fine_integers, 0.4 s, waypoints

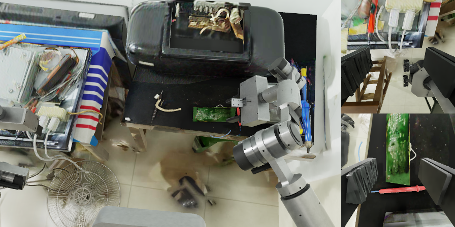R 507 -205 61, 0 44 -90, 100 7 3, 58. L 355 441 168, 1 -2 -100, -1 -100 2, 72. Camera 131 -26 1155, 30 3 -95, 9 -100 0
50711,-20451,6061,-19004,-20508,-4733,5804,35487,44065,16809,31179,-115,110,7200

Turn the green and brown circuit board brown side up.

50893,-20234,4061,-18951,-20503,-4802,4930,35487,44072,16810,31182,-106,115,7200
